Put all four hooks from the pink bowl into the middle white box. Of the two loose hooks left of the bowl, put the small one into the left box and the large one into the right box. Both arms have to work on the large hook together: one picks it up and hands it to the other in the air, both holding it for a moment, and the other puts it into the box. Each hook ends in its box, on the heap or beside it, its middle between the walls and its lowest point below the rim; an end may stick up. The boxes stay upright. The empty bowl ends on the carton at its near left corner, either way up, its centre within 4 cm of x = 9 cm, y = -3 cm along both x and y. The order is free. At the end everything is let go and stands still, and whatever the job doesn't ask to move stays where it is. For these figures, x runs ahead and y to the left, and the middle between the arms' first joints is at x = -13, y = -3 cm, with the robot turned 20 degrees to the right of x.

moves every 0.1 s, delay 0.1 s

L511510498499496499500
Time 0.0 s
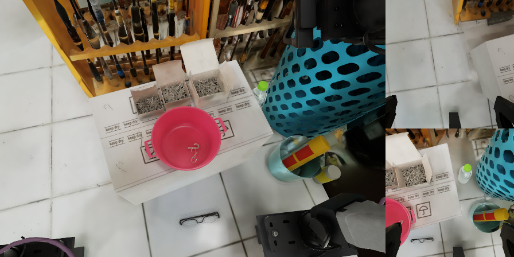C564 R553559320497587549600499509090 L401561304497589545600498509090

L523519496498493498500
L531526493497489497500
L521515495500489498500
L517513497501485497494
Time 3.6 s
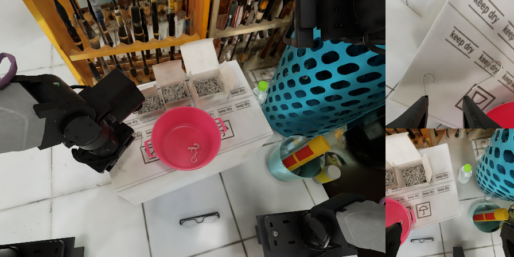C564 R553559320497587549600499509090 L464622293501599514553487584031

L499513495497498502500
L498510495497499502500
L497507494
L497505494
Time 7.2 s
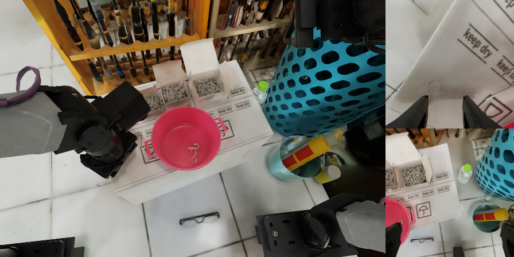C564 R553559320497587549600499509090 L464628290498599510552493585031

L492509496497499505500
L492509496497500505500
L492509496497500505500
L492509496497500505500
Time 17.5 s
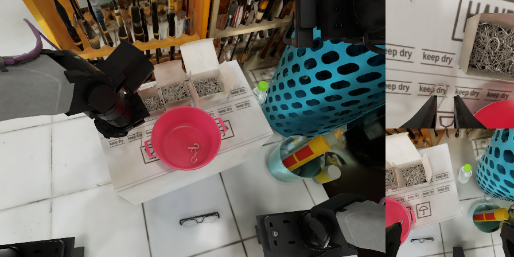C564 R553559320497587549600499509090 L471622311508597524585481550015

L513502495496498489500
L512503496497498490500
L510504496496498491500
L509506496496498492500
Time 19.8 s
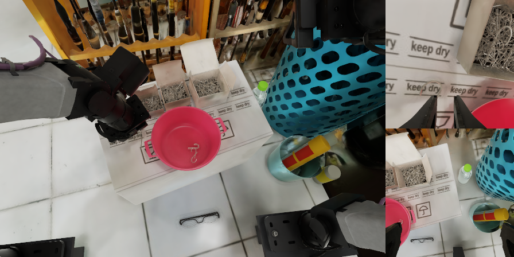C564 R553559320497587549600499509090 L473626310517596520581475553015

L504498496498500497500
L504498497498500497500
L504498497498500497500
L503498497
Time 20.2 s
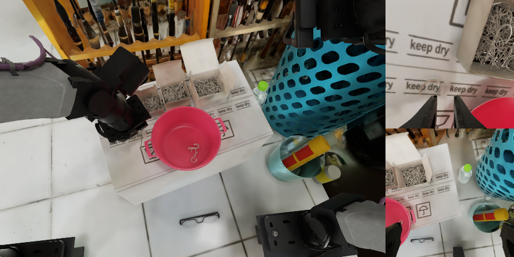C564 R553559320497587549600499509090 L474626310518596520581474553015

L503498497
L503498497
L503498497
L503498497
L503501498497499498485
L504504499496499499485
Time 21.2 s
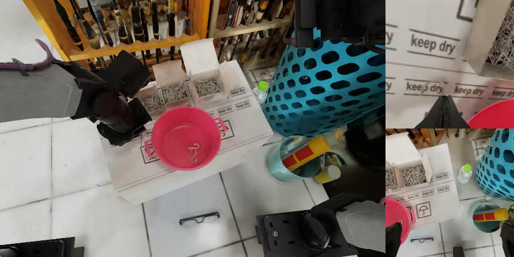C564 R553559320497587549600499509090 L474630309518597515580477555000

L502504501
L501504500497500501500
L501505500
L501506500497500501500
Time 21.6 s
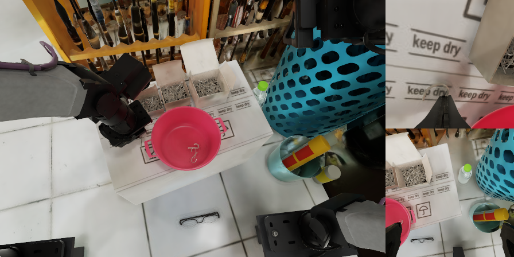C564 R553559320497587549600499509090 L474632308517598513581479555000

L501506500
L501506499497500501500
L500500500500500500500
hold
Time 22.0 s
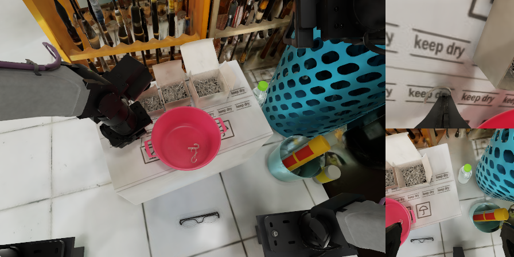C564 R553559320497587549600499509090 L473632308516598512581480555000

L500499500
L500499500
L500498499
L500498499
L500502500
L500507500
L498508498
L496510497
L494510495
L492510493
L489510491
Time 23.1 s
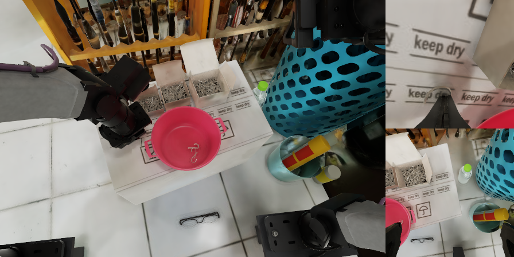C564 R553559320497587549600499509090 L473632308518597513580478555000

L487510489
L484510487497500503500
L482510486497500504500
L480510484496500505500
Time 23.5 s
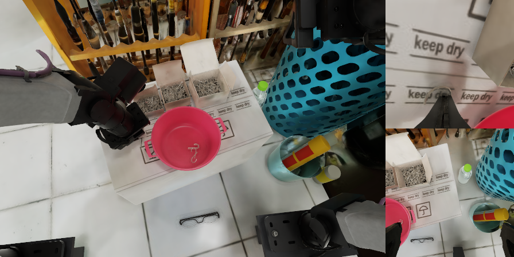C564 R553559320497587549600499509090 L473632308522596516579473555000

L478510483496500506500
L476510481495500507500
L476510481494501507500
L478501482493502509500
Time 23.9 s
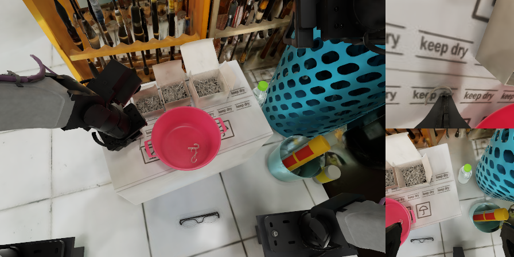C564 R553559320497587549600499509090 L472632308524595518578470554000

L480491483493503510500
L482484486492507513514
L487478492493512515512
L494478502496512513536
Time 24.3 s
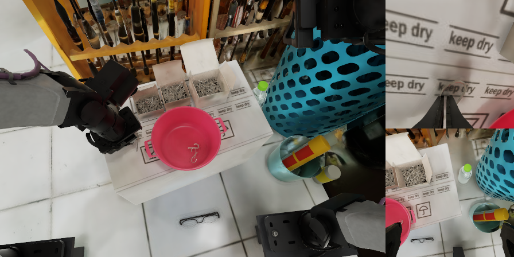C564 R553559320497587549600499509090 L468630304515598510583482553012

L497485505498512511527
L496496501496510510515
L495501499495509510500
L498499500497508508500
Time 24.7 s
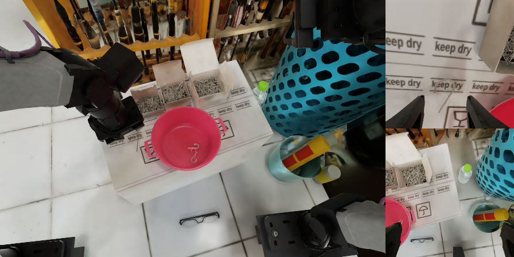C564 R553559320497587549600499509090 L468627308509599508588488546038

L499497501499506505500
L499497499500504504500
L500497499500503503500
L500497499500503503500
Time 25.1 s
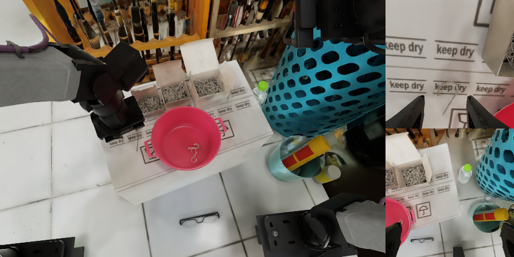C564 R553559320497587549600499509090 L467627308507600507590491544038

L501497499500503502500
L501497500500503502500
L502497500
L502497500
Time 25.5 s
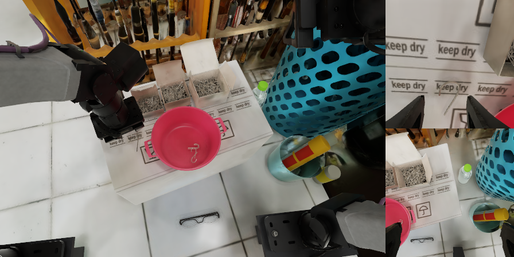C564 R553559320497587549600499509090 L467627308506600507590491543038

L502497500
L502497500
L502497500
L502497501
L500499500
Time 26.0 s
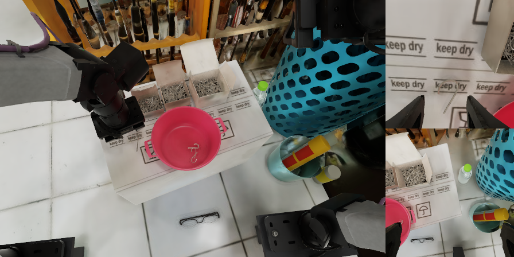C564 R553559320497587549600499509090 L468626308506600507591492542038

hold
hold
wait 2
L502502499493499497500
L506503499486499494500
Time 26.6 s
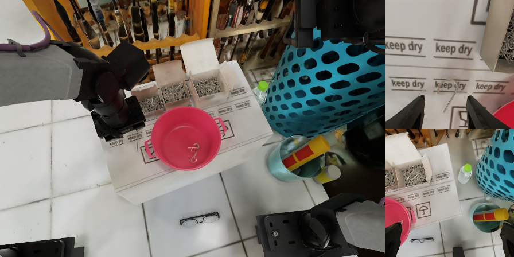C564 R553559320497587549600499509090 L468626308505600506591493541038

L507502498487499494500
L507502496483498492500
L506501491480498490500
L506501493483498491500
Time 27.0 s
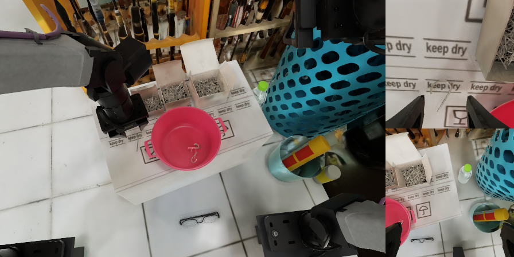C564 R553559320497587549600499509090 L470627309510599493590494542038

L502503491487498494500
L501504488490499497500
L500507489492499498500
L498510489492499499500
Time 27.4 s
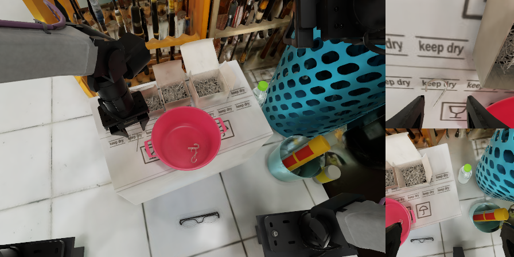C564 R553559320497587549600499509090 L471628309513598486590495543038

L498513489492499499500
L498515488491499499500
L497518487490499500500
L500500500500500500500
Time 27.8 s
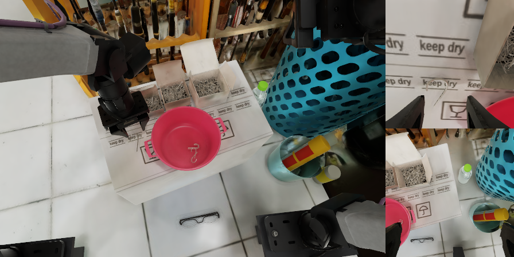C564 R553559320497587549600499509090 L471628309512598485590495543038

hold
hold
hold
hold
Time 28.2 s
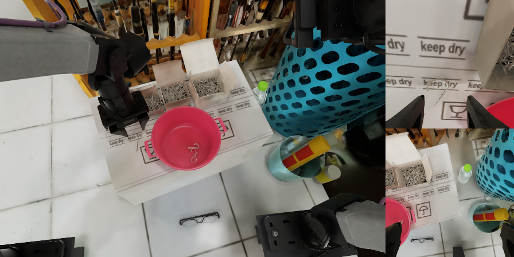C564 R553559320497587549600499509090 L471627309512598485590496543038

L499499498
L497496496
L498496496
L497496494500499499512
L495496492501498499512
L494496489501497498517
L493497488502496498511
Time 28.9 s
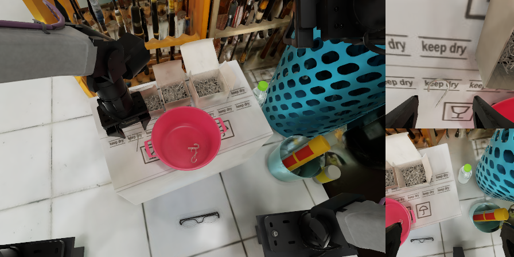C564 R553559320497587549600499509090 L470628307512598486590495543055

L496496492502496498506
L499493499503496498500
L502491504503497497500
L502491504503497498500
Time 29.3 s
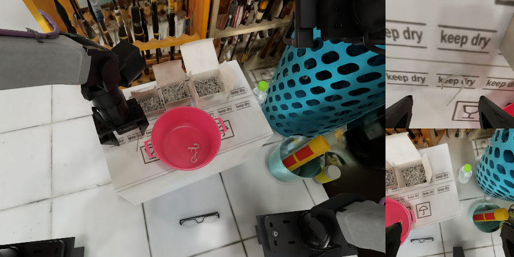C564 R553559320497587549600499509090 L468629305512598486590495544060

L501491502502497498500
L501491502502497498500
L501491502502498498500
L501491502502498498500
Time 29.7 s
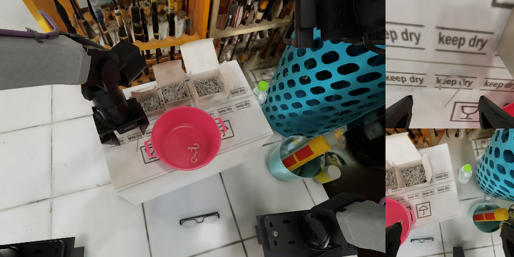C564 R553559320497587549600499509090 L468629305512598487589495545060

L501491502502498498500
L501491502502498498500
L501491501502498498500
L501491502502498498500
L500492501
L500495500
L500495500
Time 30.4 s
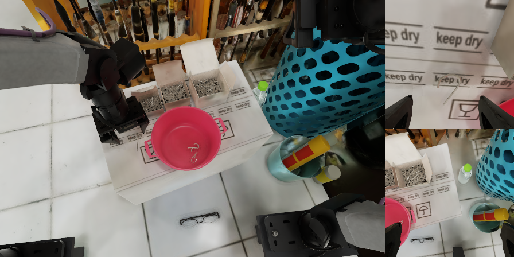C564 R553559320497587549600499509090 L469628306513598488589494545060

L500495500
L500495500
L500495500
L500495500
L500496500
L500497499
L499499499
hold
